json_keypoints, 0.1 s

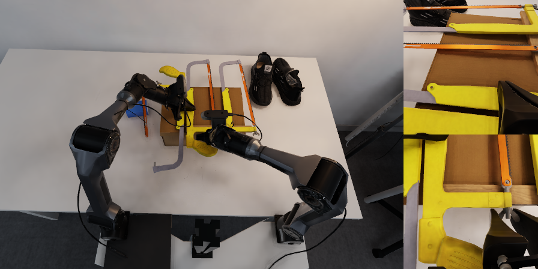R 285 -44 131, 47 3 -88, 5 -100 0, 24. L 393 47 148, 9 -74 -66, -99 -12 0, 0. Camera -105 16 886, 46 -1 -89, 2 -100 2
{"right": {"points": [228.3, -46.7, 236.8, 284.2, -21.6, 131.3, 286.2, -65.6, 131.1]}, "left": {"points": [381.5, 135.9, 228.0, 382.8, 45.5, 148.5, 402.7, 47.9, 148.5]}}

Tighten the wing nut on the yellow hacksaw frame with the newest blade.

{"right": {"points": [228.3, -46.7, 236.8, 284.3, -24.7, 131.2, 286.1, -62.6, 131.1]}, "left": {"points": [381.6, 135.9, 228.1, 382.8, 45.5, 148.5, 402.7, 48.0, 148.6]}}
